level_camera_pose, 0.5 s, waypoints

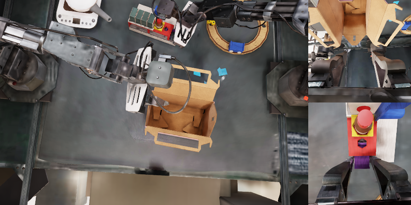R 83 882 429, -32 94 12, 36 1 93, 32. L 39 649 159, 71 69 -14, 20 0 98, 49. Camera 928, 1 98 20, 100 -1 0
R521720357468594512536501593032 L510662290571569486520500598049

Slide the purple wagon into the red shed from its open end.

R521720357468594512536501593044 L510662290571569486520500598050
